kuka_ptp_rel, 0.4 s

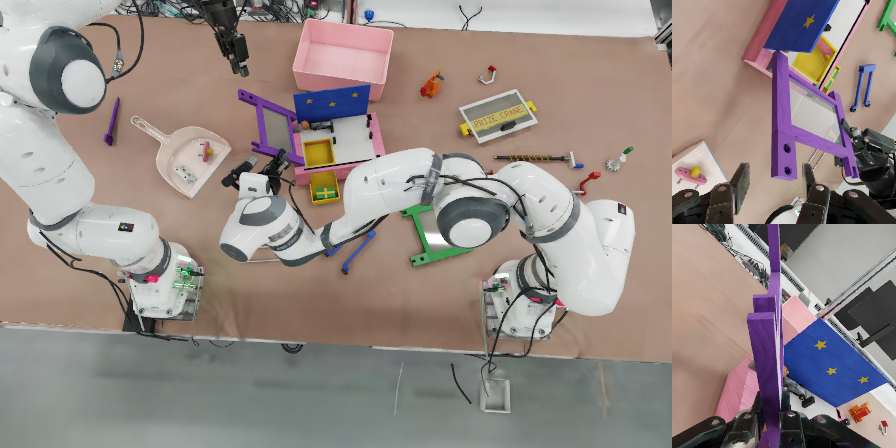R joints 67 60 33 -64 -94 82 74, 295 186 195, 91 -16 -37, 17 -69 71, 13. L joints -4 18 -15 -92 -16 84 31, 477 298 313, -51 -20 -83, -58 -63 51, 44. Camera -207 10 1090, 32 1 -95, 5 -100 1

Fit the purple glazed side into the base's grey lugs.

R: PTP_REL {A1 0.05, A2 0.12, A3 -0.08, A4 0.06, A5 0.01, A6 0.06, A7 0.06}
R: GRIP(0.4)
L: PTP_REL {A1 0.14, A2 -0.12, A3 -0.15, A4 -0.12, A5 0.14, A6 0.10, A7 0.35}
L: GRIP(44.8)
